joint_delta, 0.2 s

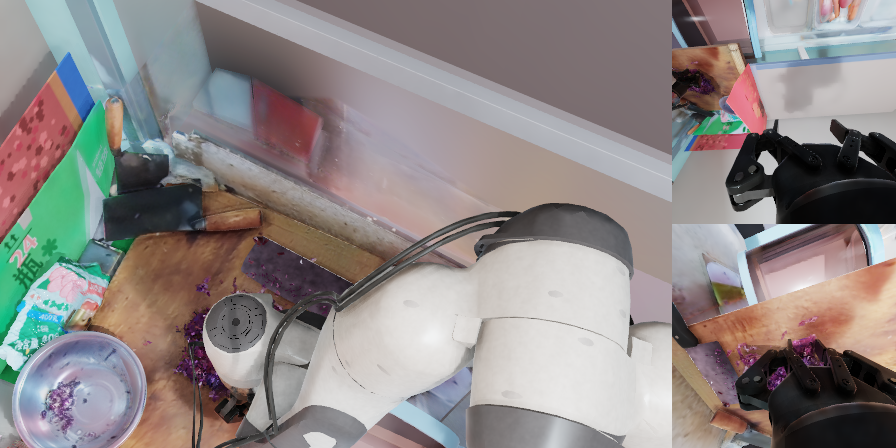R joints 26 12 -13 -149 7 161 20, 429 -166 28, 0 0 -100, 26 96 0, 43. L joints 3 -64 7 -161 4 127 6, 350 306 399, 50 2 -87, 2 100 3, 88. Camera 204 31 1250, 19 -37 -91, -89 -46 0

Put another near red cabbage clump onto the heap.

R526464466502470457624499
